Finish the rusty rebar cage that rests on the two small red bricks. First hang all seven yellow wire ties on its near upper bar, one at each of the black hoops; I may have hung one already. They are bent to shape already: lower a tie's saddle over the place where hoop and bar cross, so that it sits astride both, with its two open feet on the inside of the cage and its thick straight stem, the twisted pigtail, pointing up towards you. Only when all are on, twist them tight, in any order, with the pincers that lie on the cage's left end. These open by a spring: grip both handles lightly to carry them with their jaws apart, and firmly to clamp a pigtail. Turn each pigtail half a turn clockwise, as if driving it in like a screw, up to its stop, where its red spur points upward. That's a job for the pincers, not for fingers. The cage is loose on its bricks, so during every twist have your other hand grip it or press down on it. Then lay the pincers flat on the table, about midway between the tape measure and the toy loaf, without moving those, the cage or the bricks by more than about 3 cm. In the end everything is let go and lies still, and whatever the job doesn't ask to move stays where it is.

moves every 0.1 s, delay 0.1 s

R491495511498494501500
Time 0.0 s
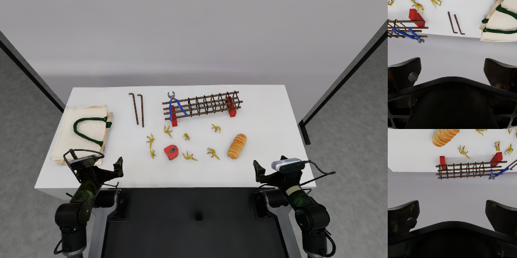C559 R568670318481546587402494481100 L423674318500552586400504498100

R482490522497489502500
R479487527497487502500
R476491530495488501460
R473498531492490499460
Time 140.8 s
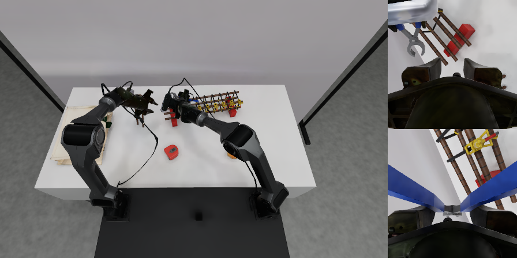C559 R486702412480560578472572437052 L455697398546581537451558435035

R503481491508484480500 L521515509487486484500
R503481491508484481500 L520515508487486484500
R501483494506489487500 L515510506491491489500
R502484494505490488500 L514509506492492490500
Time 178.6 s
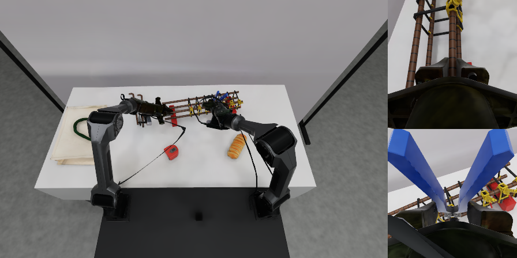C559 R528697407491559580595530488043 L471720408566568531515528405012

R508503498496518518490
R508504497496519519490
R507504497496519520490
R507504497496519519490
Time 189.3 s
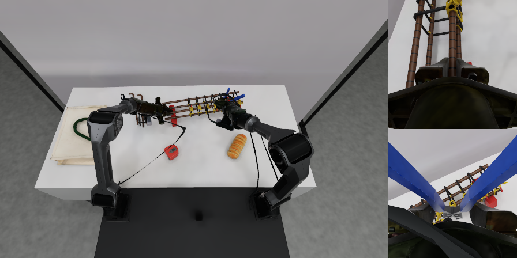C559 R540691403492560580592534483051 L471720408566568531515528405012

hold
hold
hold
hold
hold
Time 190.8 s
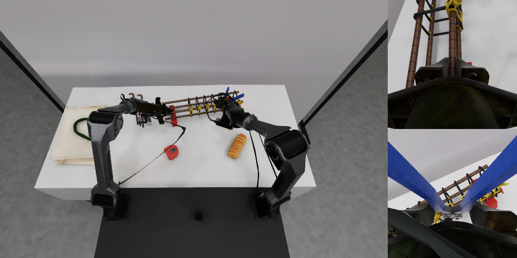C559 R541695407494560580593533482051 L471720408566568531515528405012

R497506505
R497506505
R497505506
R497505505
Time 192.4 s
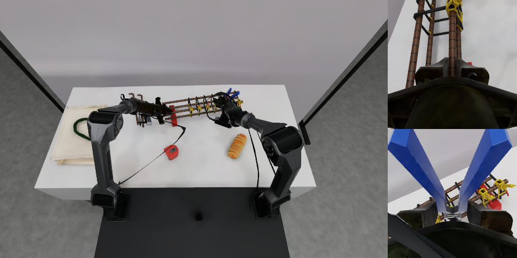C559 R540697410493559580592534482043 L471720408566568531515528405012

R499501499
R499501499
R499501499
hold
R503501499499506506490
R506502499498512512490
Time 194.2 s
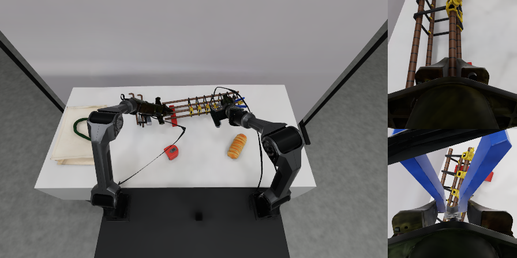C559 R545703405502568573533569436043 L471720408566568531515528405012

R505506495496520519490
R505506495497520519490
R505505494497521519490
R504506494496521519490
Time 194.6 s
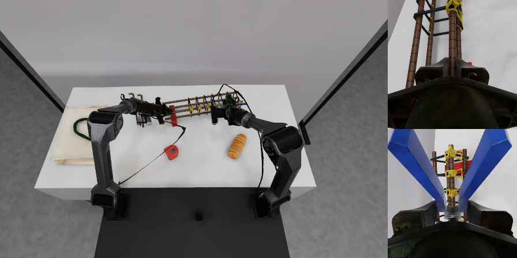C559 R546705403503571570505570429043 L471720408566568531515528405012

R503506494496520519490
R503506494496520519490
R502506494496520519490
R501506494496520519490
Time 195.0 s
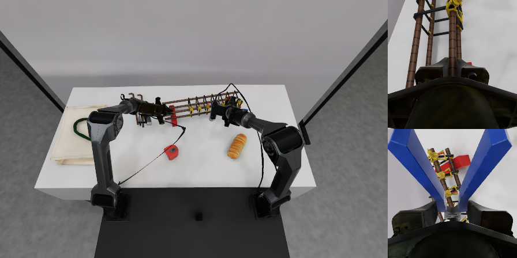C559 R546707401502575567476565428043 L471720408566568531515528405012

R501505494496520519490
R500505494496520519490
R499505494496520519490
R499505494496520519490
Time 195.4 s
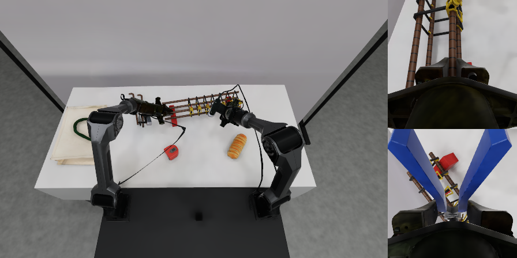C559 R544709399500578563449554433043 L471720408566568531515528405012

R498505495496520520490
R498505495496520520490
R497504495496519520490
R497504495496519520490
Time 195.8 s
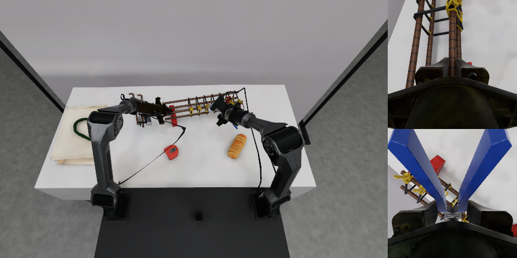C559 R542710397497580560426539445043 L471720408566568531515528405012

R496504495496519519490
R495503495496520519490
R495503496496520520490
R495503496496520520490
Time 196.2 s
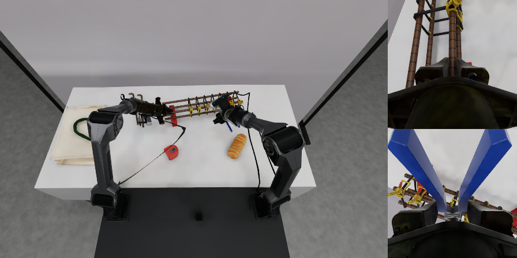C559 R540711395493581558411520460043 L471720408566568531515528405012

R494502496496519520490
R494502497496519520490
R494501497496519520490
R494501498496519520490
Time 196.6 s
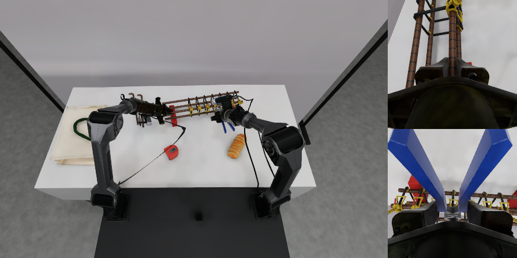C559 R537712394488582556403502477043 L471720408566568531515528405012

R493500498496519519490
R493500499496519519490
R493499499496519520490
R493499499496519520490
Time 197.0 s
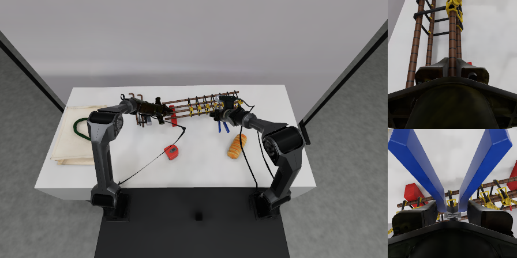C559 R534711394483581556402479501043 L471720408566568531515528405012

R493498500496519520490
R493498500496519519490
R493498501496519519490
R493497501496519520490
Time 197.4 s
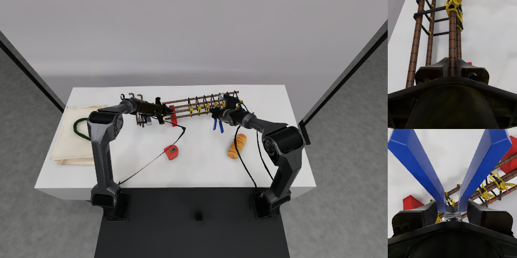C559 R531710395478580557411460522043 L471720408566568531515528405012

R496498501497513514490
R498499500498508508490
R500500500499504503490
hold
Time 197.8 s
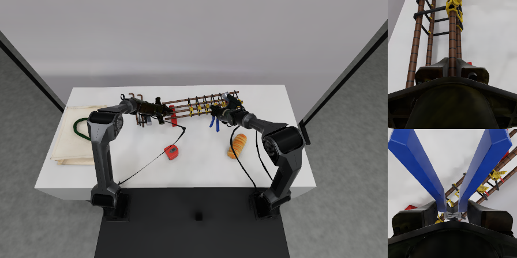C559 R529709395476578557419451533043 L471720408566568531515528405012

hold
hold
R501501499500500500514
R501501499500500500505
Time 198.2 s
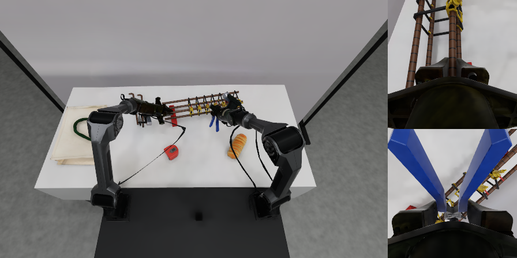C559 R529709395476578557420451533044 L471720408566568531515528405012

hold
R500499501501500500493
R500498502501500501495
R500498501
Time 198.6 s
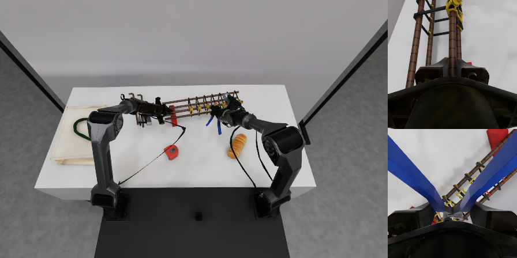C559 R529710394476579557420451534052 L471720408566568531515528405012

R500498501
R501494497501500500506
R502489493
R504480484
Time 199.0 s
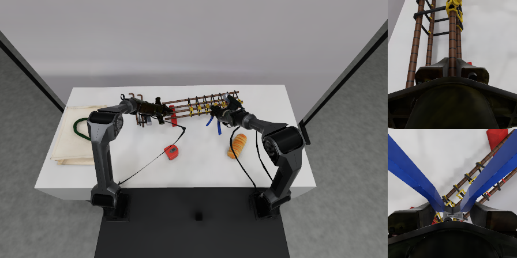C559 R530710394476579557420451534052 L471720408566568531515528405012

R504472477
R502478481505483486500
R501488489510466473500
R499496494513453463500
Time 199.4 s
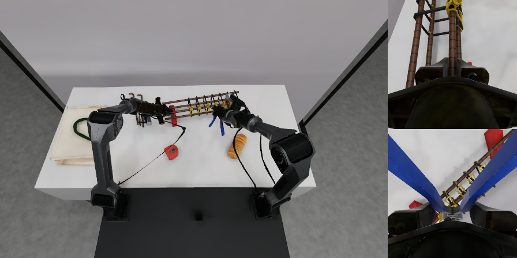C559 R532703389477578558411458520052 L471720408566568531515528405012

R499498496515449460500
R498498496514449461500
R497497497515449461500
R497497497515449461500
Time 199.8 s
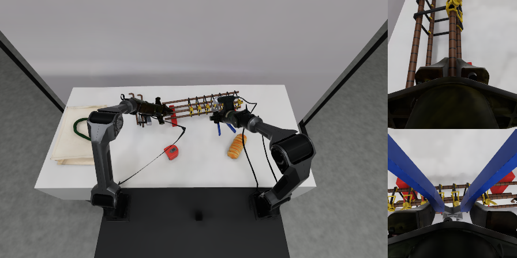C559 R533704388476579557408500461052 L471720408566568531515528405012

R498496498515449461500
R498496498515449461500
R498496499515449461500
R498495500515449461500
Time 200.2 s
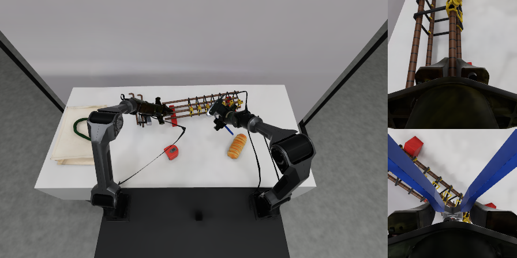C559 R534704388476579556453541422052 L471720408566568531515528405012

R498494500516449461500
R498494500516448461500
R498495500516448461500
R498495500516448460500
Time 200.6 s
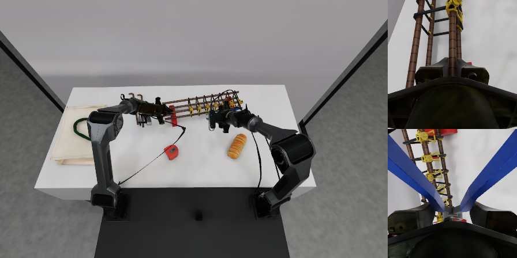C559 R534704389476579556521561423052 L471720408566568531515528405012

R498495501516448460500
R511490507513470469500
R524485513512491479500
R524485512509504490500
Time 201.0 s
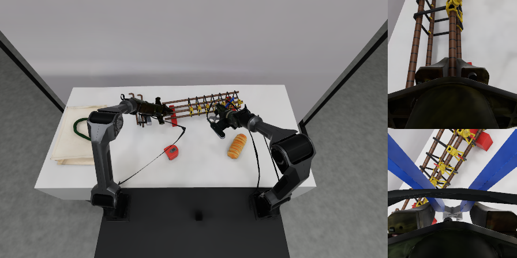C559 R537702392481579559569554451052 L471720408566568531515528405012

R530482514510510493500
R533481515511512495500
R531484513510512496500
R529485512509510497500
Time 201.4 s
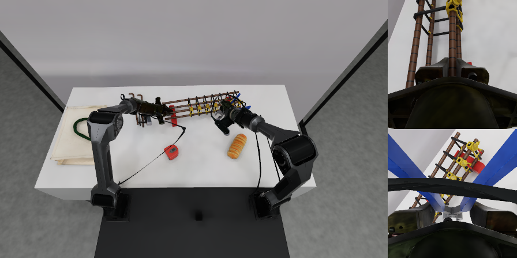C559 R546697397493572569567555450052 L471720408566568531515528405012

R526486510509509498500
R524486509508508499500
R521487508508507499500
R517488507507505499500
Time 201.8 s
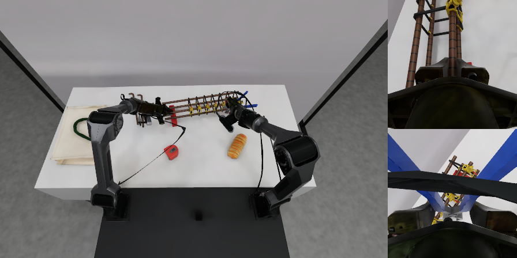C559 R553695400500566575564558449052 L471720408566568531515528405012

R514490505506505500500
R510491504504503500500
R506495504502502500500
R504498505
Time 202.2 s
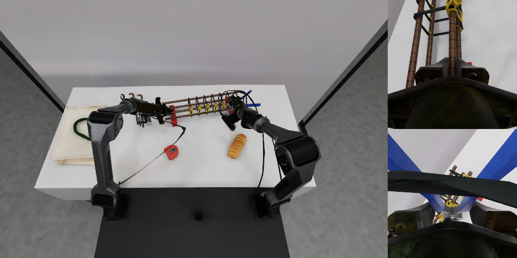C559 R556694401502563577562560450052 L471720408566568531515528405012

R503499506
R502501508
R502501508
R502500506
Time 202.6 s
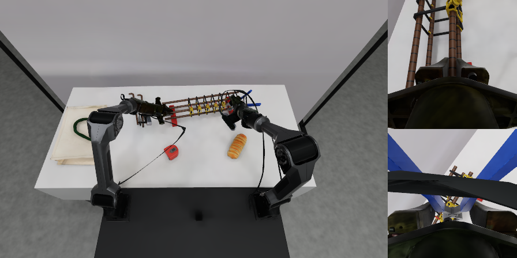C559 R556695402501563577562560450052 L471720408566568531515528405012

R502498505
R503497504
R503497503
R503497503
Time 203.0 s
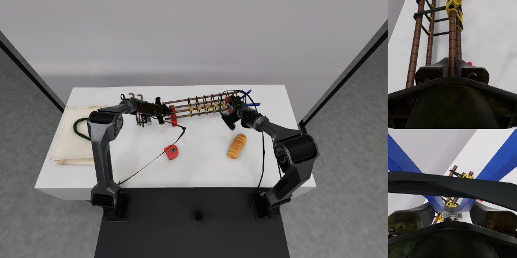C559 R556695403501563577562560450052 L471720408566568531515528405012

R503497503
R502498502
hold
R502501500
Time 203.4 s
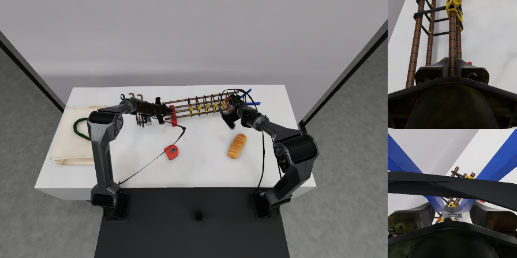C559 R556694404501563578562561450052 L471720408566568531515528405012

hold
hold
hold
hold
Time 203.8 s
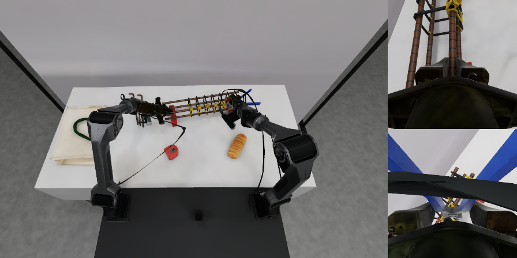C559 R556694404502563578562560450052 L471720408566568531515528405012

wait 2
R500501501
R500503502500501500500
R500506506
R499508509
R498506508
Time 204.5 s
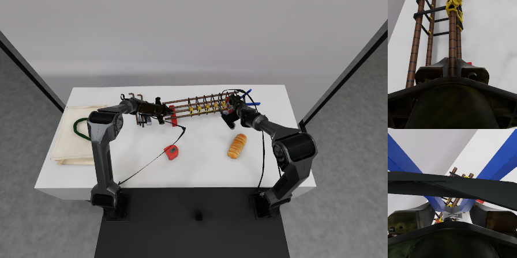C559 R556696405503563578562560449052 L471720408566568531515528405012

R498505507
R498504507
R498505507
R499504506
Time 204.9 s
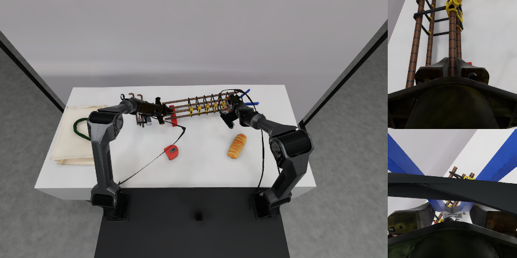C559 R556698407503563578562560449052 L471720408566568531515528405012

R499504506
R498504507
R497503506
R497502504
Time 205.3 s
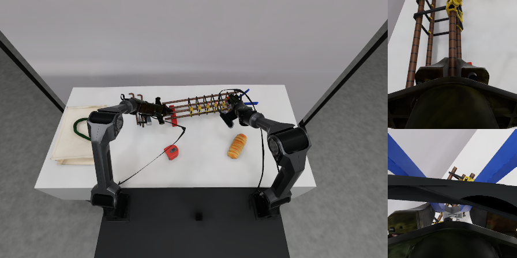C559 R556700409504563578562560449052 L471720408566568531515528405012

R498500502
R498499501501499501490
R498499501
R498500500500499501460
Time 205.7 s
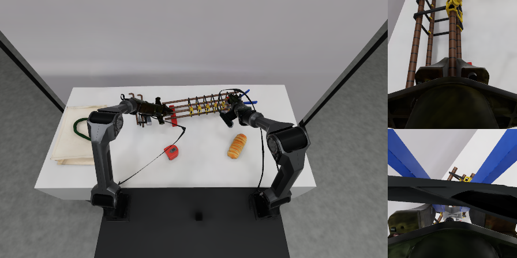C559 R556700410503562578562560449047 L471720408566568531515528405012

R498501500500499500460
R499501499500500500460
R499501499500500500460
R499501499500500500460
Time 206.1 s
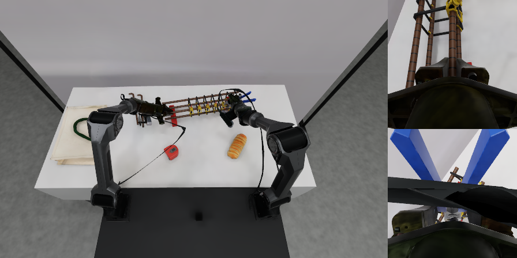C559 R555700410503562578562561450043 L471720408566568531515528405012

hold
hold
hold
hold
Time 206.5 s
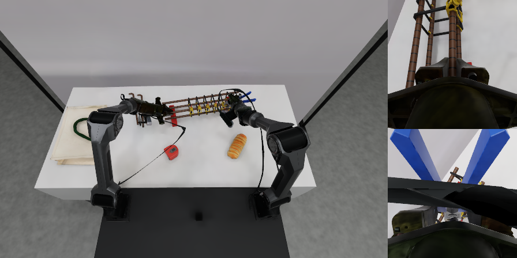C559 R555700410503562578562561450043 L471720408566568531515528405012

R502502499499506506490
R505503497498512512490
R506505496497517516490
R505506495497519519490
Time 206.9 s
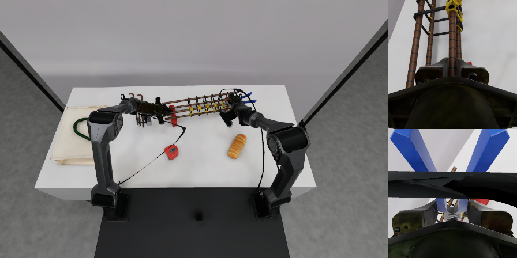C559 R556701409504564577552565444043 L471720408566568531515528405012

R504506495497519519490
R504506495497519519490
R504506495496519519490
R503506495496519519490
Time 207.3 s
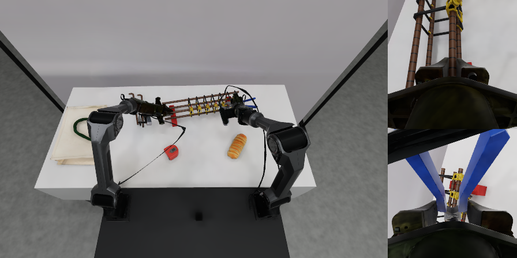C559 R557703407506568574525570433043 L471720408566568531515528405012

R502506495496519519490
R501506495496519519490
R501506495497519519490
R500506495497519520490
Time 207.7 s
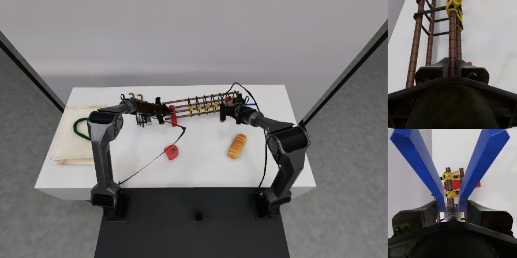C559 R557705404507572569496569428043 L471720408566568531515528405012

R500506495497520520490
R500506495496520520490
R499506495496519520490
R499506495496519519490
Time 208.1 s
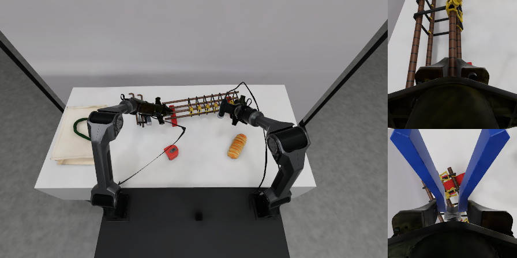C559 R557707402506576565467563429043 L471720408566568531515528405012

R498505496496519519490
R497505496496519519490
R497505496497519520490
R496505496497519520490
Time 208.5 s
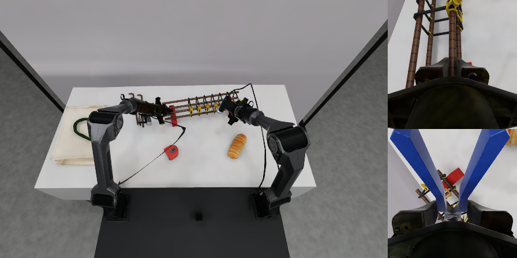C559 R555709400503580560442550436043 L471720408566568531515528405012

R496504496497519520490
R495504497497519520490
R495503497497519520490
R495503497497519520490
